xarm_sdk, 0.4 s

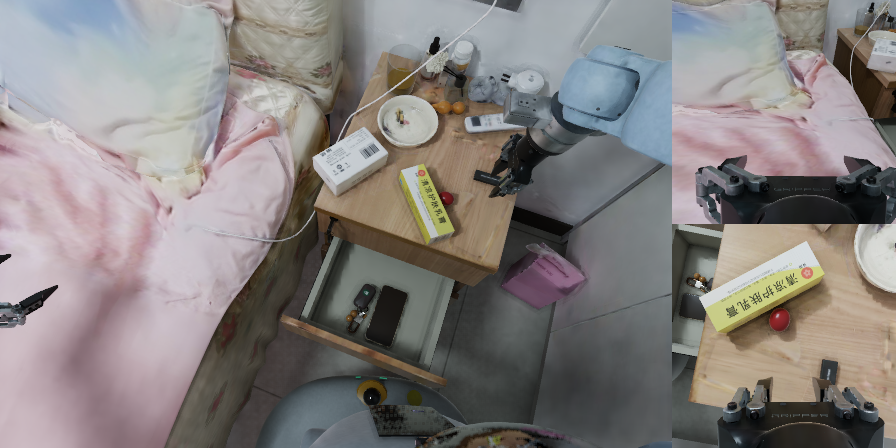R 511 -209 77, 5 12 -99, 99 -15 3, 44. L 299 572 138, 70 -40 -59, -48 -88 2, 104. Camera 122 79 807, 38 1 -93, 3 -100 0
right.set_servo_cartesian([510.5, -208.8, 77.1, 178.4, -7.2, 81.8])
right.set_gripper_position(360)
left.set_servo_cartesian([299.0, 572.5, 137.5, 177.9, -53.6, -26.7])
left.set_gripper_position(850)

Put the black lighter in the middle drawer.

right.set_servo_cartesian([536.1, -229.8, 74.7, 179.2, -7.5, 76.8])
right.set_gripper_position(356)
